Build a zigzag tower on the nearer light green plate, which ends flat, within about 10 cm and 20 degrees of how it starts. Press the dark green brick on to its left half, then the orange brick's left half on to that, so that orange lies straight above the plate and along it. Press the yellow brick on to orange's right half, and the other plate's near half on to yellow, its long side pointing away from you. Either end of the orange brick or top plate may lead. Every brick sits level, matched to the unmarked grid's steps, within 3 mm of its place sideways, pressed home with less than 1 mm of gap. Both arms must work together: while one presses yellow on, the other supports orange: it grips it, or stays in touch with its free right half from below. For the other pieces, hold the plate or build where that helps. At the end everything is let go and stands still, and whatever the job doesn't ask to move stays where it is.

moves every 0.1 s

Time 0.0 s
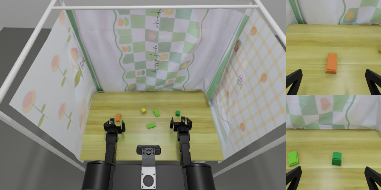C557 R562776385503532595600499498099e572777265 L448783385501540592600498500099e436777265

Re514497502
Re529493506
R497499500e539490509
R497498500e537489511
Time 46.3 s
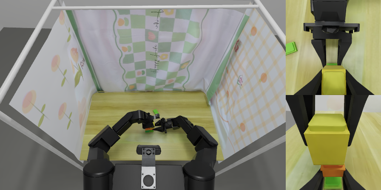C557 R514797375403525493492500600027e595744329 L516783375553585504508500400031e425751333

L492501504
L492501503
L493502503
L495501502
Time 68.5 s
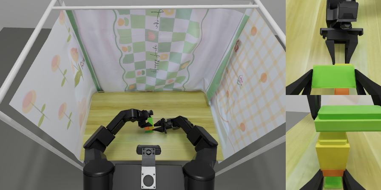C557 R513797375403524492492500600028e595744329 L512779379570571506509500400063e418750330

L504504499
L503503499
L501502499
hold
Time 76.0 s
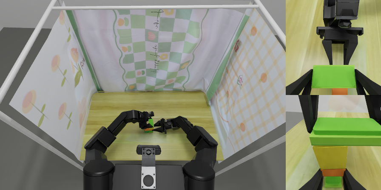C557 R513797374403524492492500600029e595744329 L513781378569572505509498400063e419751330

L500496503
L500496503
L500497502
L500498502
hold
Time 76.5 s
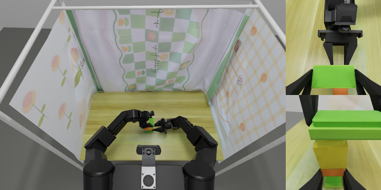C557 R513798375403524492492500600029e595744329 L514779378569572506509500400063e419750330

L498504500
L498504500
L499504500
L499503499
L499502499
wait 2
L498499500
L497497501
L497498501
L496500501
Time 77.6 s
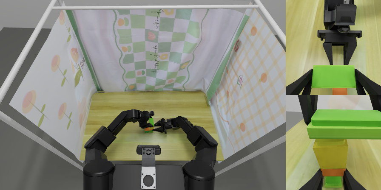C557 R513798375403524492492500600029e595744329 L514779378570572505509499400063e419750330

L497502500
L498503501
L500504501
L501504500
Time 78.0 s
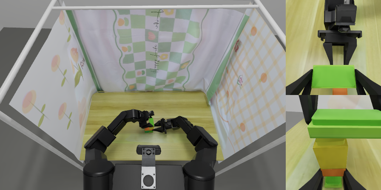C557 R513798375403524492492500600029e595744329 L514779378570571506509499400063e419750330

L500504500
L500503500
L500503500
L500504500
L500504500
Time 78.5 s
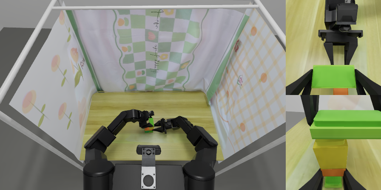C557 R513798375403524492492500600029e595744329 L513779379570572506509500400063e419750330

L501503499
hold
hold
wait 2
L500499500502500500490
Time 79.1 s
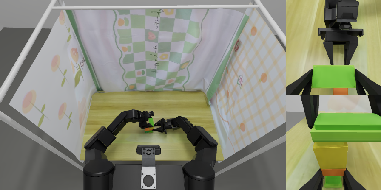C557 R513798375403524492492500600029e595744329 L513780379569572506509500400063e419751330

L500499499503500500490
L501498497504500499490
L501497496505501499490
L501497496
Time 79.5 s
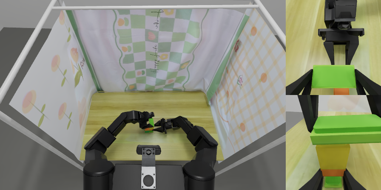C557 R513798375403524492492500600029e595744329 L514781378570571509509504400063e419751329

L499498498
L498498500
L498498500
L498498500
L498498500
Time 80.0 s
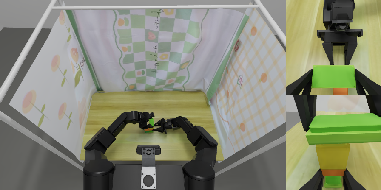C557 R513798375403524492492500600029e595744329 L514780378570571509509505400063e419752329

L498499500
hold
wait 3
L498500502
L497500503
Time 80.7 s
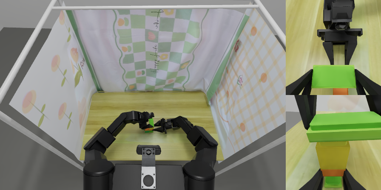C557 R513798375403524492492500600028e595744329 L513780378570571510509505400063e418751329

L498500503
L498500503
L499500502
L499500502
L499500502
L499500503
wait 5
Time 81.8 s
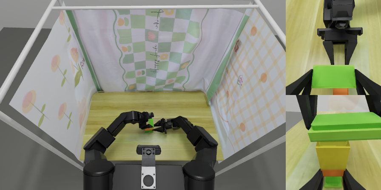C557 R513798375403524492492500600028e595744329 L513780378570571509509505400063e418751329

hold
hold
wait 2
L500501500
L500503500
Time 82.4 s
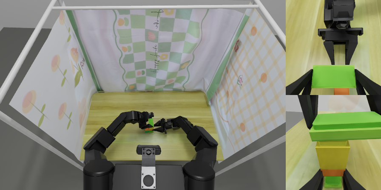C557 R513798375403524492492500600028e595744329 L513780378570571510509505400063e418751329

L499505500
L498506499
R500498501 L498508498
R499497502 L498510497
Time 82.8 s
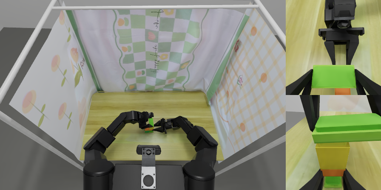C557 R513798375403524492492500600028e595744329 L513781379571570510508506401063e418751329

R498495503 L496513497
R497493504 L495515496
R498494503 L495515496498499502490
R499494503 L496513495498499502490
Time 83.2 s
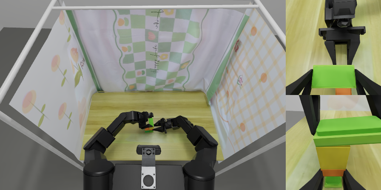C557 R513798375404526492492501600028e595744329 L513781379571569511508507401063e418751328

R499495503 L496512496498499502490
R498495503 L496512495498499502490
R499495503 L496511495498499502490
R499496502 L497509496
R500498501 L498505496
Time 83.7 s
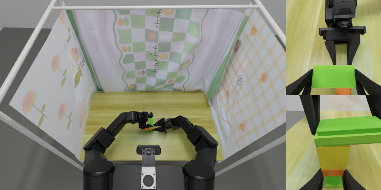C557 R513797375404526492492501600028e595744329 L513781379571569511509507401063e418751328

R501499501 L499504497
R501501500 L500502497
R501502499 L501499498
R502503499 L502498499
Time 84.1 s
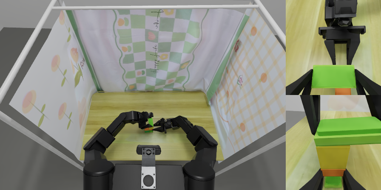C557 R513797375403525492492500600028e595744329 L512781379570570511509506401063e418751328

R502502499 L502498499
R502502498 L502499499
R502503498 L502499499
R502503499 L502499499
R502503499 L502499499
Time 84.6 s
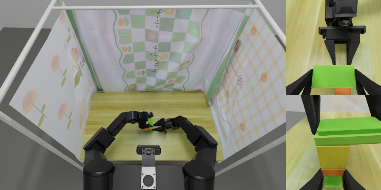C557 R513797375403524492492500600028e595744329 L512781379570571511509506401063e418751328

R502502498 L502499499
R502502499 L502499499
R502502499 L502499499
R502502499 L502499499
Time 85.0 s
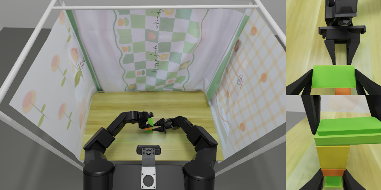C557 R513797375403524492492500600028e595744329 L512781379570571511509506401063e418751328

R502502499 L502499499
R502501500
R502501500
R502501500
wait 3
R501499501500500500507 L500504499499500499506
R500498502 L498507498
R498496502 L497512498497500499500
R496495503 L496514497497500499500
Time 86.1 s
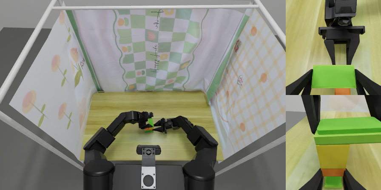C557 R513797375403525492492500600029e596744329 L513781379572569510509505401063e418751328

R496494503 L496513498
R496494503 L496512497
R496494503 L496512498
R496494503 L496512498497499501500
R496495503 L496512498
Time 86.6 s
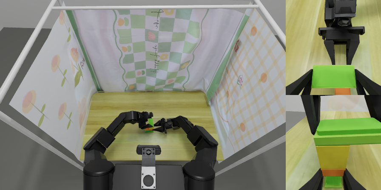C557 R514797375403525492492501600029e596744329 L513781379572568509509504400063e418751328

R497497502 L496509498498499501500
R497498501 L498506499
R498499501 L498505499
R498500500 L499502499
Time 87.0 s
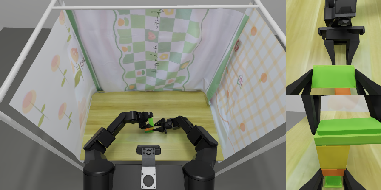C557 R514797375403525492492501600029e596744329 L513781379572569509509504400063e418751328

R498501499 L499500500
R498502499 L500499500
R499502499
R499502499
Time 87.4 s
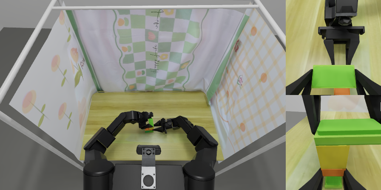C557 R514797375403524492492500600029e596744329 L513781379572569508509503400063e418752328

R499502499
R499501499
R499502499
R499501499
R499501499
R499501499
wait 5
R499501500500500500490 L500496501500500500490
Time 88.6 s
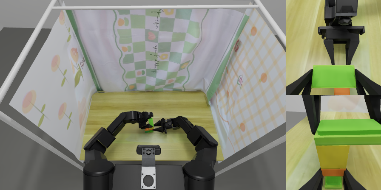C557 R513797375403524492491500600029e596744329 L513781379571570508509502400063e418752328

R500501500 L500494501
L500493500
L500491501
L501492501
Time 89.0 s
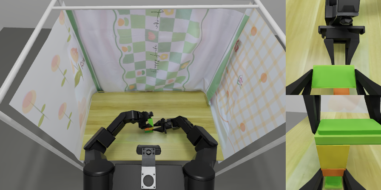C557 R513797375403524492491500600028e595744329 L512781379570571508510501401063e418751329

L501493500
L501494500
L501494500
L501494500
L501494500
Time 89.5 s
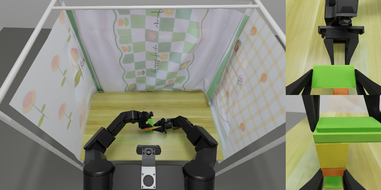C557 R513797375403524492492500600028e595744329 L512781379570571508510501400063e418751329

L501495501
L500496501
L500497501
L499498501
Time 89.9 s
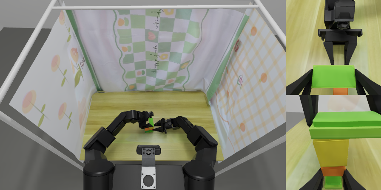C557 R513797375403524492492500600028e595744329 L513779379571570508509502400063e418751329

L498501501
L498503500
L499503500
L499502500
L499502500
L499502500
L499502500
hold
L499504500
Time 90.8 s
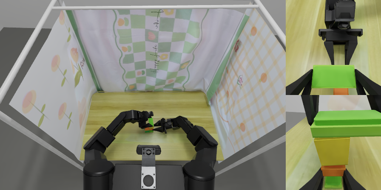C557 R513797375403524492492500600028e595744329 L513779379571570508509502400063e418751329

L500506500
L499508500
L499511501
L499512500
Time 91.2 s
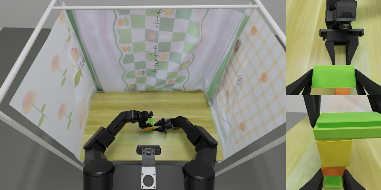C557 R513797375403524492492500600028e595744329 L513780379572569509509503400063e418751329

L499513499
L500509498
L500505498
L500505498
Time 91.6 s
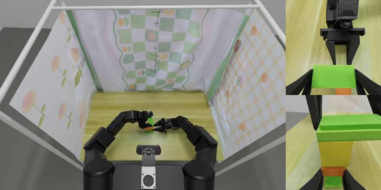C557 R513797375403524492492500600028e595744329 L513780380572569509509504400063e418751329

L501505497
L501505498
L501505498
L501505498
L501505498
L501505498
L501504497
L501504498
L500504498
L500504498
L500504498
L500504498
R500500500500500500521 L500504498499500501519
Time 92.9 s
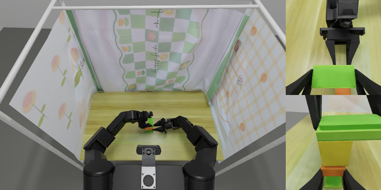C557 R513797375403524492492500600030e595744329 L512781379571570509509503400064e418751329

R500500500500500500521 L499504498499500501519
R500499500500500500515 L501502498499500499514
L502495502
L502493504
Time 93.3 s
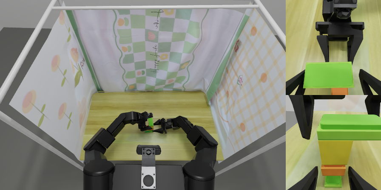C557 R513798375403524492492500600047e595744329 L512784378571571507509501400079e418752328

L501494503
L501494503
R507498501 L495488502
R515496502 L489484500
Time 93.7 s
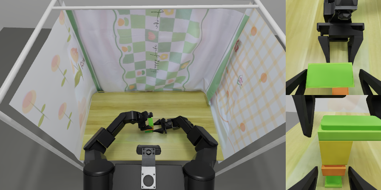C557 R514797375403523492492500600047e596744329 L512782378571570507509501400079e418751328

R522494503 L486480498
R522491504 L481481500
R516490504 L482482502
R511490503 L487484501
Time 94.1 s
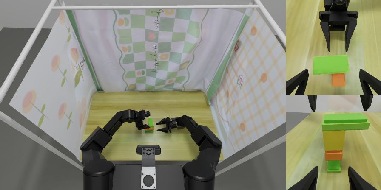C557 R522795376403524493493501600047e601741328 L507776377571570506508501400079e414749328

R507493502 L491488500
R511491502501500499505 L489486500501500500505
R514487502501500500505 L486482499501500500505
R511488503 L487485502
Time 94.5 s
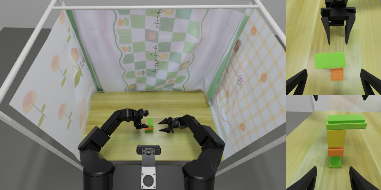C557 R527793375404525492492501600051e603739327 L504772377571570506508501400083e411747328

R504492504 L492491502
R498494503 L497498500
R497495503 L498499499
R497495503 L498498499
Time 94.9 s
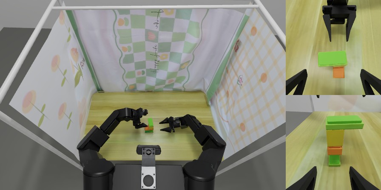C557 R527793376403525493493500600051e604739327 L504770377571570507508502400083e410747328

R498496502 L498499499
R499497501 L498499499
R499498500 L497500500
L498500500
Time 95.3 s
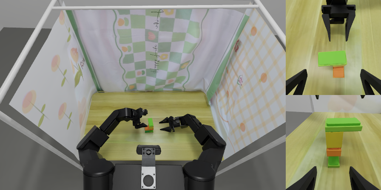C557 R527792376403524493493500600051e604739327 L503770377571570507508502400084e410747328

hold
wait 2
R493503500 L500504499500500498500
R487505499 L499508498500500495500
R476508497 L497518497500500492489
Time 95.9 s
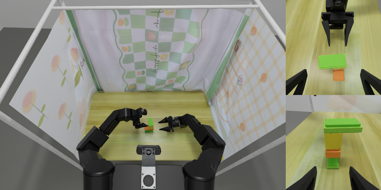C557 R525792376403525493493499600051e603739328 L504769377576564508507504400082e409748326

R469512496 L495527496499499490489
R472513494498499500500 L493534496497498489483
R480514493 L493533497497499489490
R492512496 L494525499497499493495
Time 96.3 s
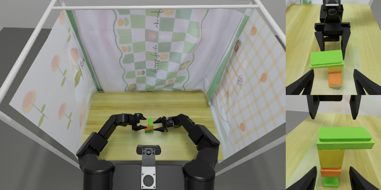C557 R515793376403524491491498600051e598742329 L503778375586550507507502400062e409753319

R498510497 L497521500498498494493
R500509496 L501517499500499493493
R499508496 L502520496498500494495
R499508496 L504517496498500496500
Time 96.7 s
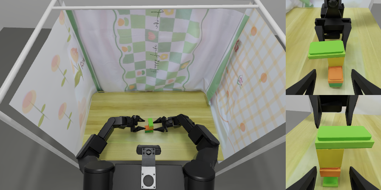C557 R515794376403525492491499600051e597742330 L501783375590543508508502400055e409755317

R499508496 L508511499
R499507496 L513509499
R500504498 L515509498
R500502499 L515509498498501498500
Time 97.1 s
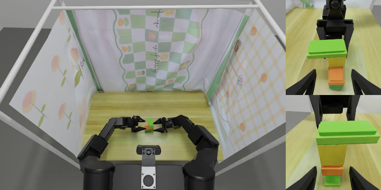C557 R515795376403525492492500600051e597743329 L502784376591541509509501400055e410756316

L514510497
L511509498
L510506497
L508505497
